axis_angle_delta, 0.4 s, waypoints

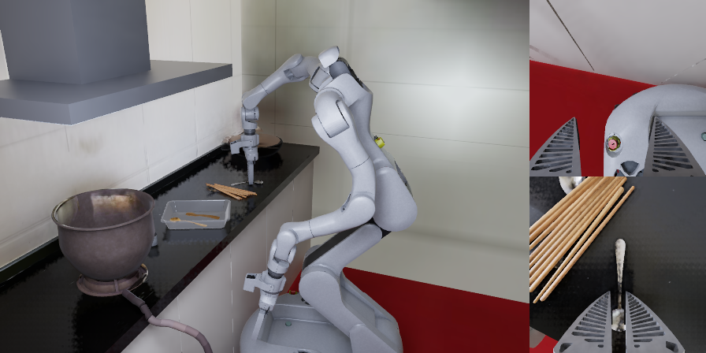R 396 -476 20, -1 0 -100, 31 -95 -1, 21. L 230 233 -285, 26 1 -97, 0 -100 -1, 119. Base. Camera -44 1648 832, 16 -93 -34, -99 -17 0

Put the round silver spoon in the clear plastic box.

right position: 0.1 -0.2 -0.1; rotation: -0.67 -0.58 0.46 0.4; gripper: 0.0
left rotation: -0.21 -0.97 0.08 0.1
base: 0.0 0.0 0.0
